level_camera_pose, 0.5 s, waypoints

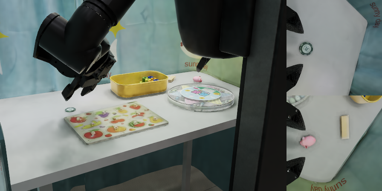R 276 388 1450, -26 84 47, 53 -28 80, 59. L -257 403 1087, -51 73 45, 67 0 74, 67. Camera 465, 0 34 94, 100 0 0
R569597613474584547553472580059 L436601522449573545567500574067

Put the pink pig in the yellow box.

R567610617473584547553473580059
